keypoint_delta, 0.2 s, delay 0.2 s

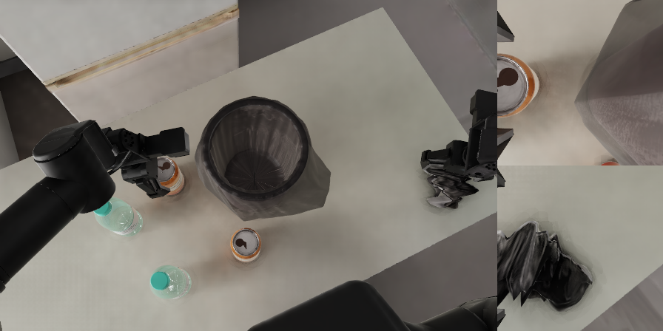R 443 982 263, 0 100 0, 97 0 -24, 106. L -183 944 254, 31 95 4, 12 0 -99, 84. Camera 1050, 0 96 27, 100 0 0

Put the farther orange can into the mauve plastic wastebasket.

L500500500496500532504500469
